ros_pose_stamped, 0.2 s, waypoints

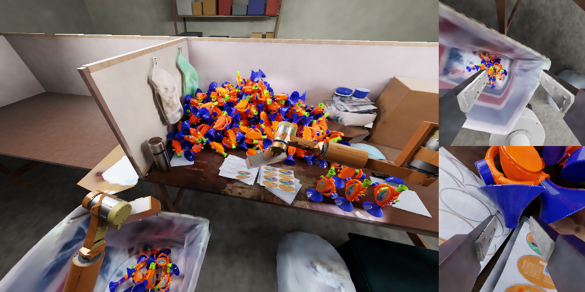R 912 -204 38, 52 -3 -85, 19 -97 15, 35. L 669 288 -5, 29 -4 -96, 25 -96 12, 59. Base. Camera 401 -1 600, 76 0 -66, 0 -100 0
right_pose: {position: {x: 0.9120, y: -0.2036, z: 0.0378}, orientation: {x: 0.956, y: 0.113, z: 0.267, w: 0.047}}
right_gripper: {position: 0.0345}
left_pose: {position: {x: 0.6695, y: 0.2880, z: -0.0054}, orientation: {x: 0.980, y: 0.134, z: 0.142, w: 0.041}}
left_gripper: {position: 0.0587}
base: {forward: 0.0000, left: 0.0000, turn_left: 0.000}

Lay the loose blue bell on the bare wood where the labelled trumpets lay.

right_pose: {position: {x: 0.9162, y: -0.2037, z: 0.0304}, orientation: {x: 0.956, y: 0.113, z: 0.266, w: 0.047}}
right_gripper: {position: 0.0335}
left_pose: {position: {x: 0.6695, y: 0.2880, z: -0.0053}, orientation: {x: 0.980, y: 0.135, z: 0.142, w: 0.042}}
left_gripper: {position: 0.0585}
